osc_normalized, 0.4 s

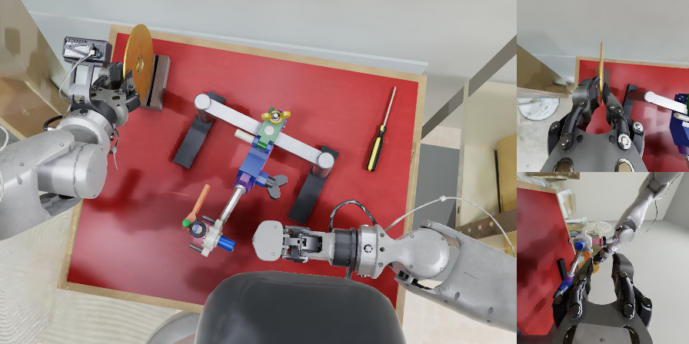R 247 35 214, -6 100 -1, 0 1 100, 35. L 493 292 157, 76 -9 -64, -2 -99 13, 4. Camera 179 26 1255, 16 2 -99, 13 -99 0

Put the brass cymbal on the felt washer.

[0.000, 0.000, 0.000, 0.000, 0.000, 0.000, 0.40, -0.038, -0.016, 0.037, 0.036, -0.082, -0.067, 1.00]
